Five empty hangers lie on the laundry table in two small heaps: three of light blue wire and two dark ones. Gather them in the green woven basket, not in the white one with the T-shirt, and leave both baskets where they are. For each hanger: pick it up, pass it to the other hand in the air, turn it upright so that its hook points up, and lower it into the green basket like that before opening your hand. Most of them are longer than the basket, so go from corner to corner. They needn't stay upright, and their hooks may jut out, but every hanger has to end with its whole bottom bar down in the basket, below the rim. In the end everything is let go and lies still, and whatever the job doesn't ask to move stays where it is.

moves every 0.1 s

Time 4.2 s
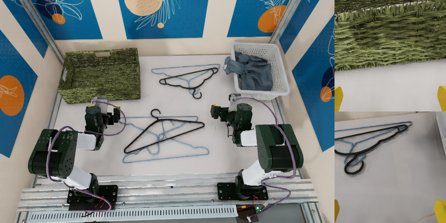C560 R564724394481543588598515514093 L424723391496544590600509500093

R494500503498503500460 L507499498501502503461
R488501507496505500460 L514498496502504505461
R477501515493510500462 L527497492505508510479
R472497525491516500481 L533493490507509514500
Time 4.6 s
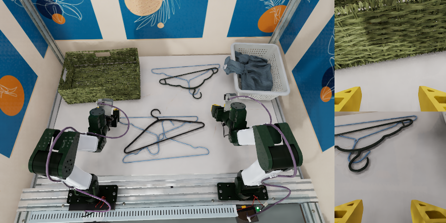C560 R558725396482547586598515512041 L431725389501545590599512493054

R473497533489520500490 L534488491510510516500
R480501535486523499500 L532484493512509517500
R490507528486522498500 L524484496512506515500
R494510527485522498500 L526485495512507516500
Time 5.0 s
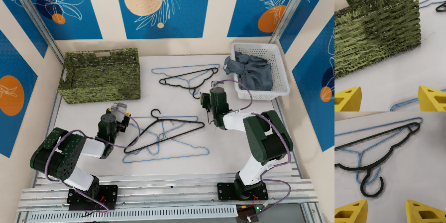C560 R547723408495555583599516496036 L443723385508539592594527480054

R494511527484521498500 L529486494512507516500
R496509523486518498500 L524487494511506514500
R496507525486517498500 L526486494511507515500
R498509526484517498500 L528485493512507516500
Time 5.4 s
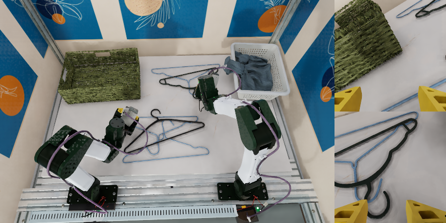C560 R544723419507565576597515479036 L454722382514533593587541472054

R499509520487514498500 L522487494510505512500
R501510519486514498500 L519488496509504511500
R503513518485514498500 L516487498510503510500
R503513527484515499500 L516489498509503509500
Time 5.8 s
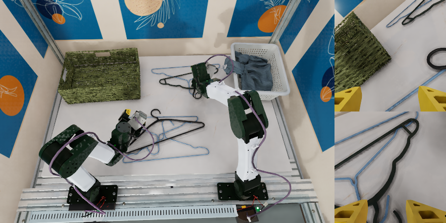C560 R541724430514572568594513467036 L462721379519530593578552467054

R507513524485515499500 L513489499508502506500
R511514512486513498500 L506487503507499504500
R517515505487512498500 L502487504506498502500
R520515503488511498500 L501489505505498501500
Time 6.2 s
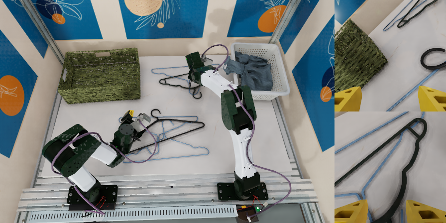C560 R539725437517578561591512459036 L464721378521529593575557466054

R519513506489510498500 L501489505505498500500
R517512505491509498500 L502489505505498499500
R513510500492507498500 L501489505505498499500
R511511498492506498500 L502490505504498499500
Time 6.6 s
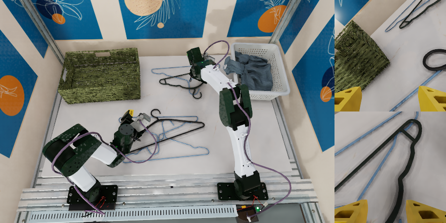C560 R542727440520581554587510453036 L464720378519527594575558468054

R511510500493506498500 L502492504503499499500
R511510503493506499500 L502494503
R512510501494506499500 L501498501
R512510500494505499500
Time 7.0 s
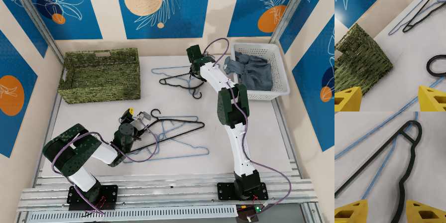C560 R542727443521582552586509450036 L464718379519525595576558470054

R511510498494505499500
R509509498495504499500
R508509497495503499500
R508509496495503499500
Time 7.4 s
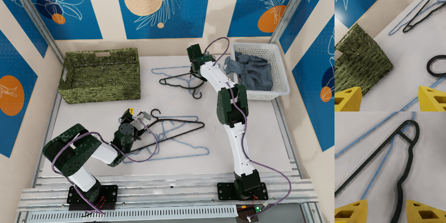C560 R543727443522584550585508448036 L464718379519525595576558470054

R507508497496503499500
R507508497496503499500
R507508497497502499500
R505505497
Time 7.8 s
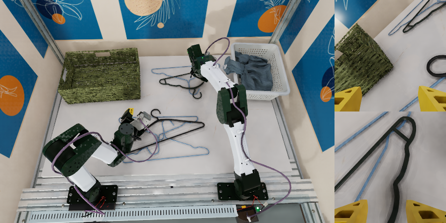C560 R545729442524585547584506447036 L464718379519525595576558470054

R503502499
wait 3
R502509501499501499500
R505517502499502498500
R505525499497501498500
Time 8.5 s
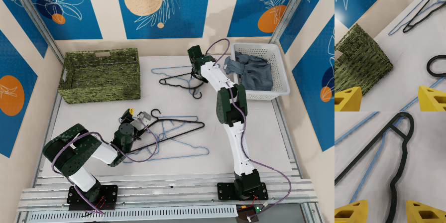C560 R545732442524586545584505446036 L464718379519525595576558470054

R504526498496501498500
R503518499497500498500
R502516499
R502514499498500498500
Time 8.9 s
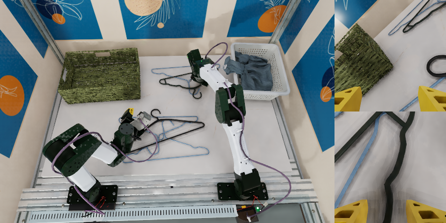C560 R546738441526587542584501445036 L464718379519525595576558470054

R502511500
R502513499
R502512499499500498500
R502511500499500498500
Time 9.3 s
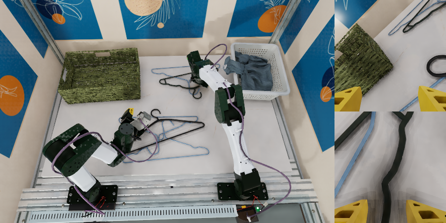C560 R546741440526588540584500445036 L464718379519525595576558470054

R501511500
R501511500499500499500
R501508501
R501508501
R501508501
R501508501
R501508501
R501508501
R501508501
